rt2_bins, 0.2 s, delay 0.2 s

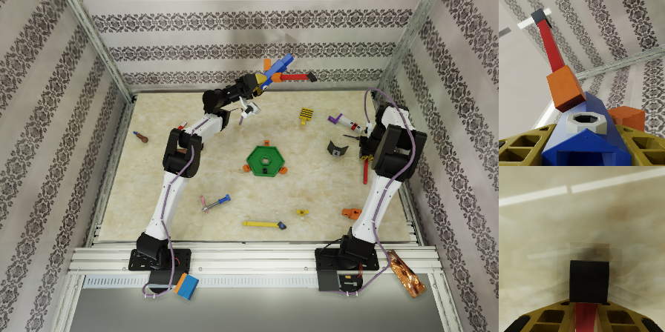R 384 -454 20, -12 2 -99, -21 -98 1, 12. L 527 -44 302, 9 -90 42, 51 -32 -80, 38. Camera -173 -11 966, 49 2 -87, 0 -100 -2

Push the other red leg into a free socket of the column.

0 127 128 128 128 128 128 255 128 128 128 128 128 128 255
